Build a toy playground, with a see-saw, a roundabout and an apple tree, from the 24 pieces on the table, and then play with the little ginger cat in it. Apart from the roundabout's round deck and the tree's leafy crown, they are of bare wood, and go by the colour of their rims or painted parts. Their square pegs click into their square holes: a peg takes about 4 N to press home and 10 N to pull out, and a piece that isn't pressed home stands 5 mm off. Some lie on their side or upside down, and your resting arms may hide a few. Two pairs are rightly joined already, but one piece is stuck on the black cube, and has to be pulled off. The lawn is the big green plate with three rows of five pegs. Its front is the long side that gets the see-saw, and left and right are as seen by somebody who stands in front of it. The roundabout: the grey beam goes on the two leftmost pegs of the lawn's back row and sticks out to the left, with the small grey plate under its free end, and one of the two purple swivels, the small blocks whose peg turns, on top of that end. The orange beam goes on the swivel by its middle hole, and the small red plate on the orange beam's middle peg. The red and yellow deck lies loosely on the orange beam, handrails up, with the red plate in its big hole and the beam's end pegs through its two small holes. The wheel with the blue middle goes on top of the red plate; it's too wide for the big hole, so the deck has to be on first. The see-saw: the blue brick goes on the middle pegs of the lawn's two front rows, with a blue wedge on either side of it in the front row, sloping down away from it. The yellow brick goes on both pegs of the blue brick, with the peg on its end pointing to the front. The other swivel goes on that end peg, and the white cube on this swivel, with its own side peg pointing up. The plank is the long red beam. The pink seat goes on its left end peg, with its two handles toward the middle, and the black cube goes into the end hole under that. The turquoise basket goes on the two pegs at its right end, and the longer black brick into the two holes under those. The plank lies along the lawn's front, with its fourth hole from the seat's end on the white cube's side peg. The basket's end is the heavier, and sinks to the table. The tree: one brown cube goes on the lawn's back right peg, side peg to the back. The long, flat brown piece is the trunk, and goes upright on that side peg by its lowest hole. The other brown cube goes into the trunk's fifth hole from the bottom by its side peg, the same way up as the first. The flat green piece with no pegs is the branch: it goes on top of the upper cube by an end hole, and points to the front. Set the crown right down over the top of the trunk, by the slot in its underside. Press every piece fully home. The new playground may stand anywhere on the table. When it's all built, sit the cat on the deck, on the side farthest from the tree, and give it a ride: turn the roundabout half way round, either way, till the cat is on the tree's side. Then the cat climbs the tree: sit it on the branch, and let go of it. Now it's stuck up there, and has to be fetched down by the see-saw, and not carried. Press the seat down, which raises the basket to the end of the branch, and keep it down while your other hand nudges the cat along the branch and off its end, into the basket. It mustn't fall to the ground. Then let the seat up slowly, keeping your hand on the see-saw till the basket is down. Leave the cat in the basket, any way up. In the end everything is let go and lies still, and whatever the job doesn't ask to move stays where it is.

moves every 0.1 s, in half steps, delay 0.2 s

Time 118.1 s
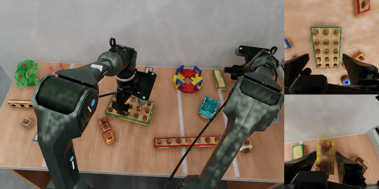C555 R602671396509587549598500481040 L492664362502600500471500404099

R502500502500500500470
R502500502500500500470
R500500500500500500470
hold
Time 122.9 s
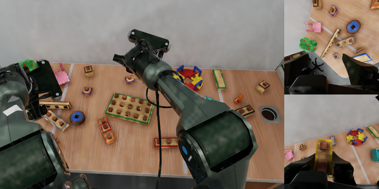C555 R501635372499580560595519476031 L419642352478588541543547423099

R472530457498502496490
R474540459496502494490
R480558463491502488490
R484572467489502485490
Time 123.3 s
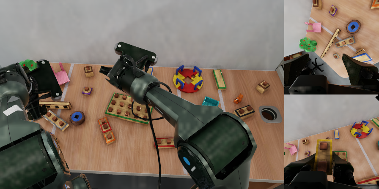C555 R493639365499580560595520475031 L419642352478588541543547423099

R495562476491500484490
R505558482491500484490
R509552487491500484490
R509552489491500484490
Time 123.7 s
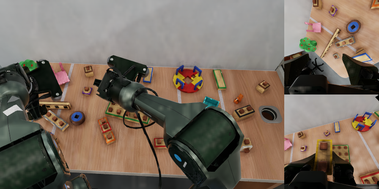C555 R490649360503583556596514475031 L419642352478588541543547423099

R509546489491500486490
R511538489493500488490
R512530491493500488490
R512528493495500490490
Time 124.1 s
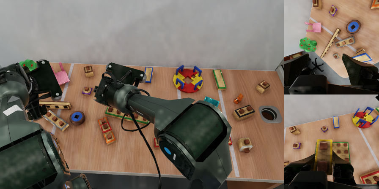C555 R490655359507585551596508474031 L419642352478588541543547423099

R512526493495500490490
R510522493495500490490
R512524493495500490490
R512520493498500492490
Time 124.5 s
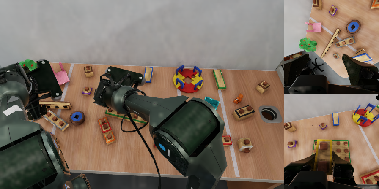C555 R490659358509587549596505474031 L419642352478588541543547423099

R512514495498500492490
R512510495500500494490
R512508495500498494490
R512506497
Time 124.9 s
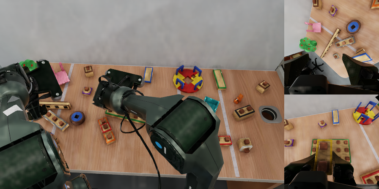C555 R490661358510587548596503473031 L419642352478588541543547423099

R510504497
R510504497
R510504497
R506502498
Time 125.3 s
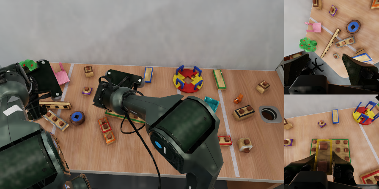C555 R490661358511587548596502474031 L419642352478588541543547423099

hold
hold
hold
R506500498
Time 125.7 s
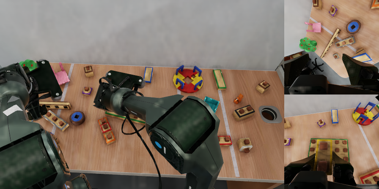C555 R491662357512587548597501474031 L419642352478588541543547423099

R512500495498502502490
R512506497
R504508500
R502506502
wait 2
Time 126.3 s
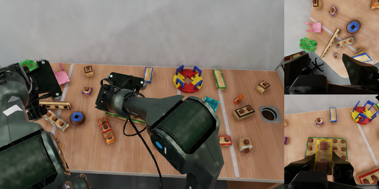C555 R492663356513587547597500474031 L419642352478588541543547423099

hold
hold
hold
hold
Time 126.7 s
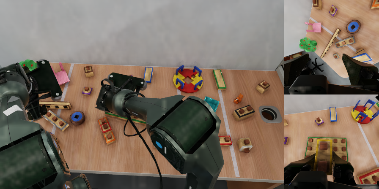C555 R493663356512587547597500474031 L419642352478588541543547423099

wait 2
R498500500
R498504502
R498508502
R498510500
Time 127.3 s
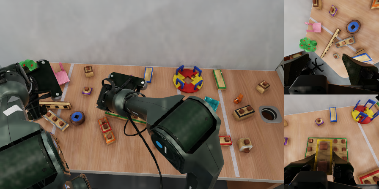C555 R492663357512587547596501474031 L419642352478588541543547423099

R500516500
R500520500
R500516500
R498512498
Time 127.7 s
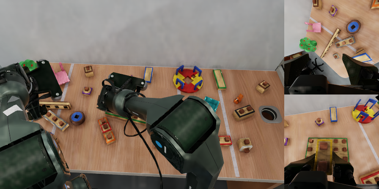C555 R492664357511587548596502474031 L419642352478588541543547423099

R500508498
R500508498
R500508498
R500506498
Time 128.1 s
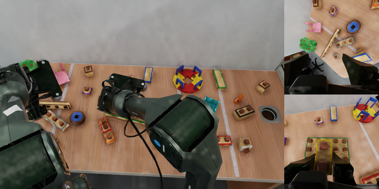C555 R492665357511587548596502473031 L419642352478588541543547423099

R500506498
R500504498
R500504498
R500504498
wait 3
R502514494496502498490
R503524488492504498490
R505534484490506499490
R507542478486506499490
R507540478486506499490
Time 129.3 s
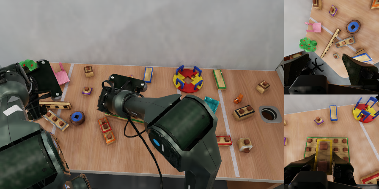C555 R492666357512587548596502473031 L419642352478588541543547423099

R509538476486506497490
R509536476488508499490
R509536478488508499490
R509536478488506499490
R509536478488506499490
R505518488494504498490
R502502498498500500490
R500500500500500500490
R498500504502500502490
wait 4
R500500502
R500498500
R500498500500500500523
R500498500500500500523
R500498500500500500520
